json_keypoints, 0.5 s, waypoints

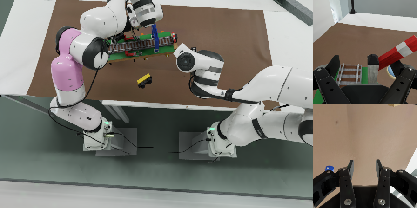R 329 -176 195, 50 -27 -82, 86 7 50, 45. L 502 337 184, -21 92 -33, 97 22 2, 87. Camera -195 18 1042, 30 1 -95, 5 -100 1
{"right": {"points": [268.7, -143.5, 293.2, 301.2, -178.4, 178.4, 356.8, -174.2, 211.0]}, "left": {"points": [526.6, 226.9, 223.6, 554.0, 349.5, 184.9, 449.3, 325.3, 183.3]}}

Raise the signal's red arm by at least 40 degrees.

{"right": {"points": [268.6, -143.6, 293.1, 300.9, -178.4, 178.2, 357.0, -174.1, 211.1]}, "left": {"points": [526.3, 228.5, 238.2, 554.0, 351.5, 201.1, 449.2, 328.3, 201.1]}}
